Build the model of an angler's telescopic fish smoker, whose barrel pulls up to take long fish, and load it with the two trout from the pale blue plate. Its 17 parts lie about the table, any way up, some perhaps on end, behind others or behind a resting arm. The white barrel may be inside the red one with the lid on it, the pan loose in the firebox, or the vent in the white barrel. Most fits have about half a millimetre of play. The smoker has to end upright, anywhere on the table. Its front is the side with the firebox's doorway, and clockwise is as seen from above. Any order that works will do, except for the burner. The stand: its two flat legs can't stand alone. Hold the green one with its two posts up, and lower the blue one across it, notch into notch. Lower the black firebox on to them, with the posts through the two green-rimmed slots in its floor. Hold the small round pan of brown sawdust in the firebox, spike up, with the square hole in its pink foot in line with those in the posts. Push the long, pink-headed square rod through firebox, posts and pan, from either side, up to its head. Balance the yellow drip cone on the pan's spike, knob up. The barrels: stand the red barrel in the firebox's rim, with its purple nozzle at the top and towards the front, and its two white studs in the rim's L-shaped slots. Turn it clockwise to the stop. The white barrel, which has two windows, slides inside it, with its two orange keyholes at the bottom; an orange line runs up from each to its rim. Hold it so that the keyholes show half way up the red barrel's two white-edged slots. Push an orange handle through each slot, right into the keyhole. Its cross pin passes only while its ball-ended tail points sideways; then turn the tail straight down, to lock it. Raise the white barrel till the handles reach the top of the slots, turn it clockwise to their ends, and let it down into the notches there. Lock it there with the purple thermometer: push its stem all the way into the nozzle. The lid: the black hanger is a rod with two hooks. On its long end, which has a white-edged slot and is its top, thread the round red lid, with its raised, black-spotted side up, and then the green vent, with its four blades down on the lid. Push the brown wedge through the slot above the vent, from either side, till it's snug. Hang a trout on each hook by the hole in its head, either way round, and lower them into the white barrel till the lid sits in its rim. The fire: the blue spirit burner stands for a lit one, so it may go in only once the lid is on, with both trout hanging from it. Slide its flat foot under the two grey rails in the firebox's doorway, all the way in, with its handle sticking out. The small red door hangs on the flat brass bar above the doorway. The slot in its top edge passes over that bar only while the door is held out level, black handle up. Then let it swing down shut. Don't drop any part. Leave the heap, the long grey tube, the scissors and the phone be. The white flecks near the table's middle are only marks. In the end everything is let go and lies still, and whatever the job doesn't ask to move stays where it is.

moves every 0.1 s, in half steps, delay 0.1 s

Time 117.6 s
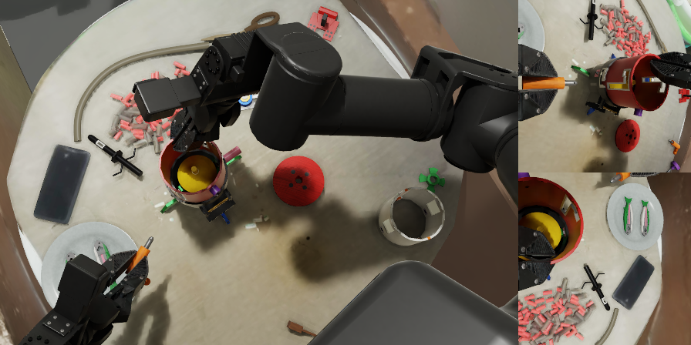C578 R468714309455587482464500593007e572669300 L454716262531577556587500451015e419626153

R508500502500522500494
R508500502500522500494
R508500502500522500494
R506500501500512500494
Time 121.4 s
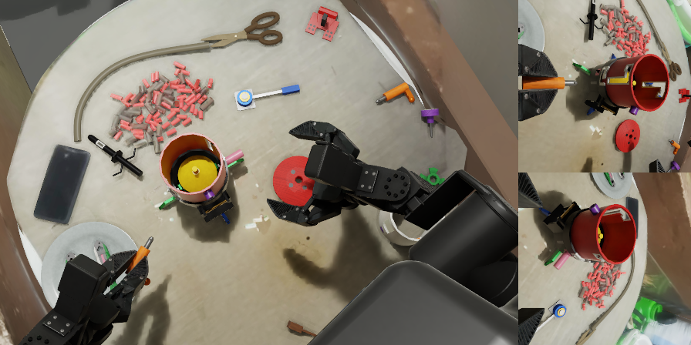C578 R509714299433564536539490591109e612672218 L454716262531577556587500451015e419626153

R565534463491536500500e521430405
R567532464492538498500e521430421
R564524470494536499500
R562522466491536500500
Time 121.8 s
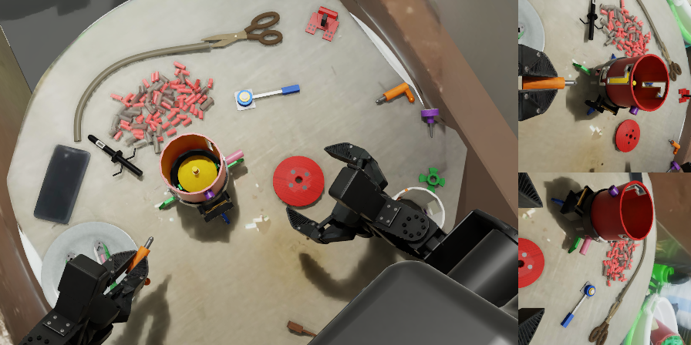C578 R522719294444565551563493577109e616660204 L454716262531577556587500451015e419626153

R565522472489536499500e525444468
R563518473489536499500e528450480
R563512478492534498500
R561510477492534498500
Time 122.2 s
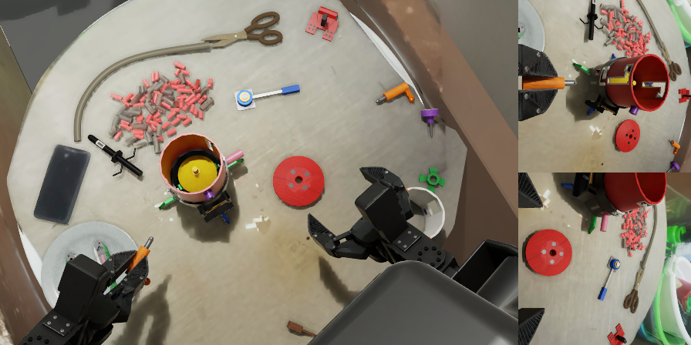C578 R535721290460569560581497558109e619649197 L454716262531577556587500451015e419626153

R560508479489536499500e517462488
R560506479489536499500e519466494
R558500482490534497500
R559502480489534499500
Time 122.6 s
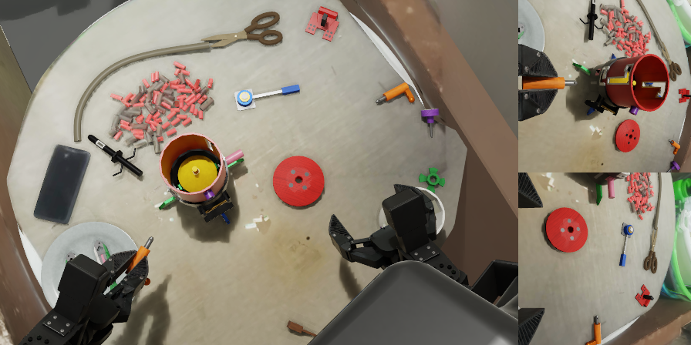C578 R547722287477574564594500535109e621642195 L454716262531577556587500451015e419626153

R555498483488534501500e513474497
R559500480487534498500e514480503
R554498482487534498500
R546502480487530498500
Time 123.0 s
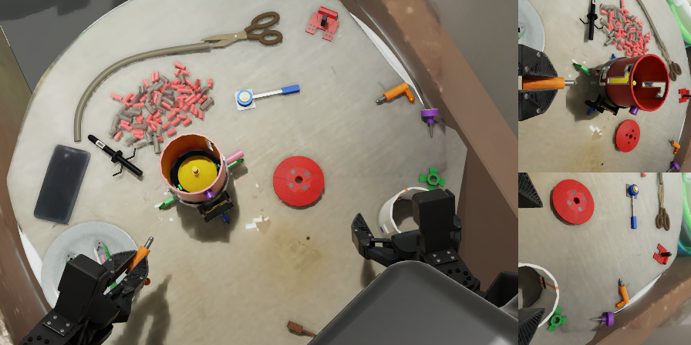C578 R558722283491579561599501512109e622638194 L454716262531577556587500451015e419626153

R529500487494520499500e513496509
R521502486494516499500e516500513
R519506480489514499500
R515504483491514500500
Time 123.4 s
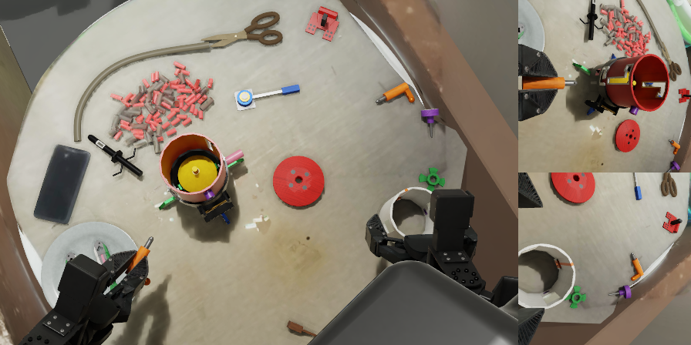C578 R564723280501583556600501497109e624637195 L454716262531577556587500451015e419626153

R516502490494514499500e513502513
R510502489496510500500e529508528
R501504494497502501500
R501506489495504502500
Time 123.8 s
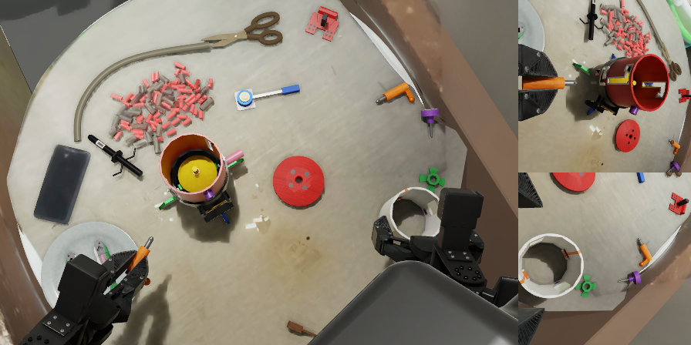C578 R566723278505585553600501490109e626638197 L454716262531577556587500451015e419626153

R505506489496506500500e521508524
R507504490496506500500e529510532
R501506489496502500500
R500502496
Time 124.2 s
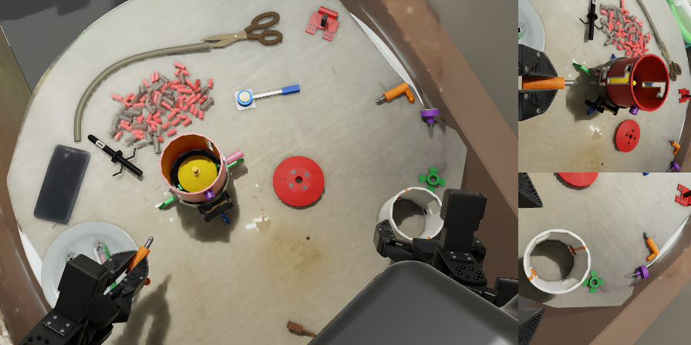C578 R568724276507586550599500487109e629638200 L454716262531577556587500451015e419626153

R497502496e509506513
Re509506513
R496502500
hold
